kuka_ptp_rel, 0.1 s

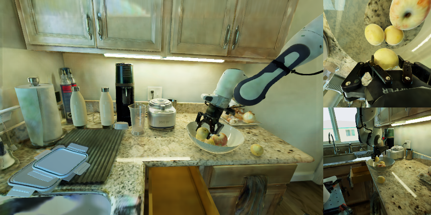R joints -32 36 48 -125 -29 158 -70, 556 223 98, 9 28 -95, -97 -21 -15, 62. Camera 89 679 439, 86 -39 -32, -40 -92 5

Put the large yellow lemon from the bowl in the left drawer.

PTP_REL {A1 3.40, A2 -1.70, A3 -0.49, A4 -0.06, A5 0.51, A6 -1.08, A7 5.49}
GRIP(22.5)
